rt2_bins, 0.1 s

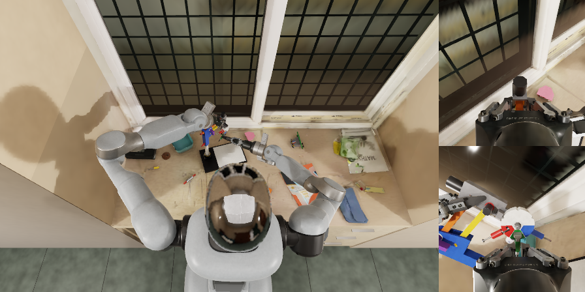R 591 29 139, 44 89 -12, 38 -31 -87, 10. L 642 29 237, 55 -42 -72, -65 -75 -5, 26. Camera -151 26 1309, 50 2 -86, 0 -100 -2

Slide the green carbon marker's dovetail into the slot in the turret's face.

0 128 128 128 128 128 128 255 128 128 128 128 128 128 255
